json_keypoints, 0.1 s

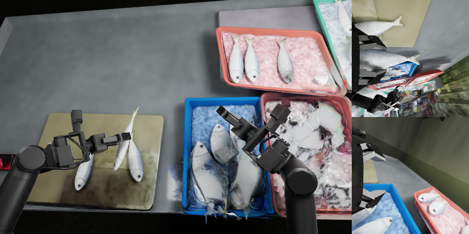R 516 -62 219, 77 58 -27, 9 -52 -85, 77. L 440 295 173, 41 -76 -51, -8 -58 81, 51. Camera 149 6 959, 43 12 -90, 5 -99 -11
{"right": {"points": [423.3, -131.0, 252.4, 511.3, -36.4, 260.7, 520.1, -87.5, 178.3]}, "left": {"points": [391.0, 386.3, 234.1, 437.1, 274.3, 202.3, 442.7, 315.8, 144.4]}}

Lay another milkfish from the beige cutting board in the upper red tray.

{"right": {"points": [387.0, -115.4, 236.6, 473.5, -21.4, 259.0, 481.0, -57.9, 168.2]}, "left": {"points": [402.2, 331.2, 228.7, 458.9, 221.4, 213.1, 460.2, 250.4, 153.8]}}
